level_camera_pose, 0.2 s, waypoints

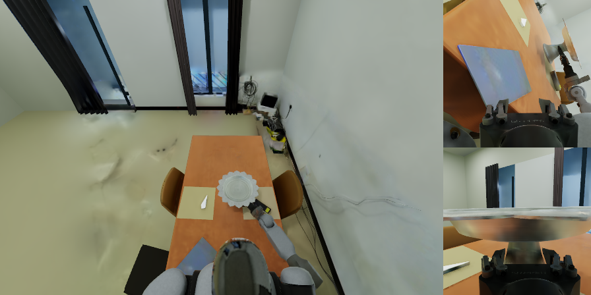R 110 1180 660, -60 4 80, 80 0 60, 67. L -198 1225 109, 51 39 76, 50 -86 10, 57. Camera 1300, -1 72 70, 100 1 0
R528795415440504580580500560067 L451806277551539576550414510057

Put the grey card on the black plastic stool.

R522796413438504578578500562026 L447809272546532583539409514056
